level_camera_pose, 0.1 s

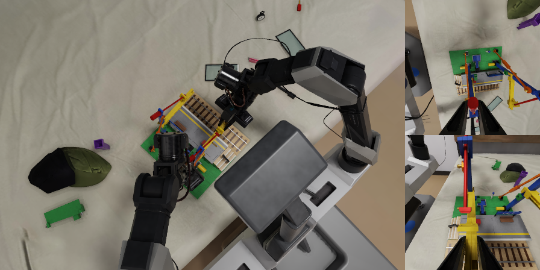R 66 878 217, -38 83 -42, -74 0 67, 15. L -38 780 92, 17 93 32, -68 -12 72, 14. Camera 1060, 0 98 21, 100 0 0
R517719304462583458426500567015 L490695273517593532432488572014

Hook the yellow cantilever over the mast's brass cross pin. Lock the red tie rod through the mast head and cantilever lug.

R516719305462582458426500568000 L490696274522594526427498568000
